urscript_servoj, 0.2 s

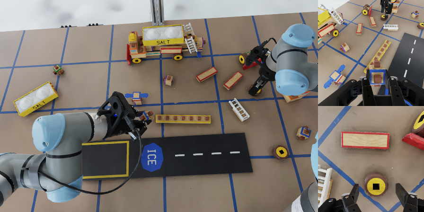R joints 74 -64 106 -133 -90 -60, 594 -405 30, 0 0 -100, 70 -71 0, 76. L joints -95 -88 -138 -16 56 46, 430 49 174, 34 -59 -73, -87 -50 -1, 32. Camera 197 -27 807, 40 4 -92, -3 -100 -6
servoj([1.2901, -1.1253, 1.8497, -2.3229, -1.5622, -1.0512]) # right
rq_move(35) # right
servoj([-1.6640, -1.5398, -2.4014, -0.2711, 0.9854, 0.7983]) # left
rq_move(162) # left

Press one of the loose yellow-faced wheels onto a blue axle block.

servoj([1.2909, -1.1155, 1.8563, -2.3374, -1.5623, -1.0507]) # right
rq_move(255) # left
